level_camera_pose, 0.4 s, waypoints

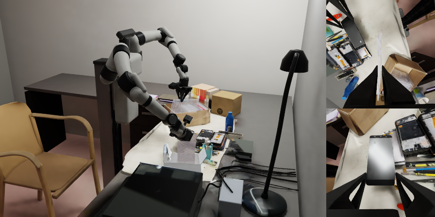R 107 772 1631, 11 66 74, 88 28 -38, 72. L 111 617 1841, -13 98 -12, -67 0 74, 10. Camera 846, 0 34 94, 100 0 0
R527693658511566574588528462072 L528654710487598488433500574010

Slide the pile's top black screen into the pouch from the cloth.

R518684656503558582574553459031 L528654710486598487433500574000
